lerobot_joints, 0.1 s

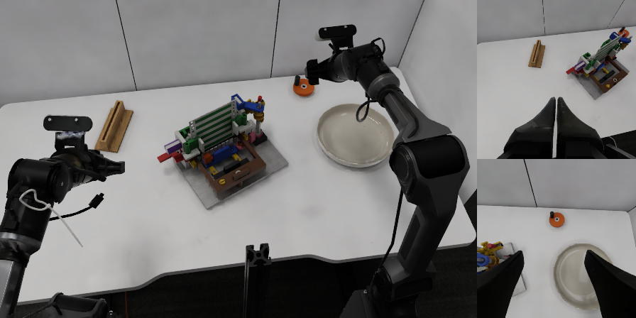R joints 11 100 -87 -6 40 8, 483 -251 245, 64 4 -76, 6 -100 0, 77. L joints -14 50 -56 2 58 -5, 237 252 307, 66 -15 -74, -17 -98 5, 0. Camera -291 43 1039, 57 -6 -82, -10 -99 0
{"right_j1.pos": 10.9, "right_j2.pos": 99.8, "right_j3.pos": -86.8, "right_j4.pos": -5.7, "right_j5.pos": 39.9, "right_j6.pos": 7.6, "right_grip.pos": 77, "left_j1.pos": -14.4, "left_j2.pos": 49.8, "left_j3.pos": -56.3, "left_j4.pos": 1.5, "left_j5.pos": 57.5, "left_j6.pos": -5.4, "left_grip.pos": 0}

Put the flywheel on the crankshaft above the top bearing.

{"right_j1.pos": 10.2, "right_j2.pos": 106.1, "right_j3.pos": -91.0, "right_j4.pos": -6.6, "right_j5.pos": 36.2, "right_j6.pos": 9.1, "right_grip.pos": 79, "left_j1.pos": -12.7, "left_j2.pos": 43.0, "left_j3.pos": -53.3, "left_j4.pos": 3.5, "left_j5.pos": 59.8, "left_j6.pos": -4.5, "left_grip.pos": 0}
